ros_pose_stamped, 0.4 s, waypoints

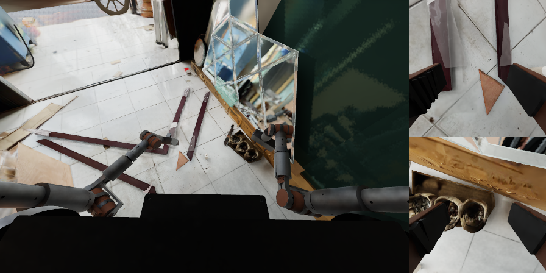R 617 -371 158, 23 -20 -95, -66 -75 0, 72. L 638 231 138, 38 -25 -89, -23 -96 17, 72. Base. Camera 157 1 972, 54 1 -84, 1 -100 0
right_pose: {position: {x: 0.6171, y: -0.3709, z: 0.1579}, orientation: {x: 0.924, y: -0.350, z: 0.147, w: 0.054}}
right_gripper: {position: 0.0719}
left_pose: {position: {x: 0.6379, y: 0.2311, z: 0.1375}, orientation: {x: 0.967, y: -0.096, z: 0.208, w: 0.108}}
left_gripper: {position: 0.0720}
base: {forward: 0.0000, left: 0.0000, turn_left: 0.000}

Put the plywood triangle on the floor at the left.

left_pose: {position: {x: 0.5842, y: 0.1586, z: 0.1147}, orientation: {x: 0.977, y: -0.207, z: 0.041, w: 0.039}}
left_gripper: {position: 0.0713}
base: {forward: 0.0001, left: -0.0001, turn_left: -0.002}
